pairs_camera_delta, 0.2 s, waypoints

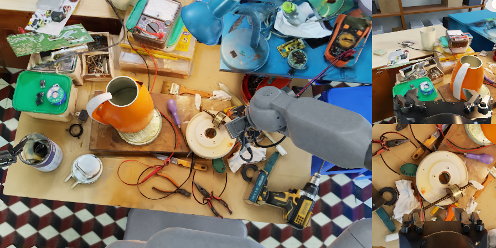R 155 9 1188, -11 14 98, -49 -87 7, 62. L -431 16 1002, 39 -54 74, 88 46 -13, 88. Camera 1302, 0 -27 -96

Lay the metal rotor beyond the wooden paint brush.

R: position x=-19 y=-14 z=+9 rotation rx=-1.3 ry=+2.5 rz=-9.0 grip=-7
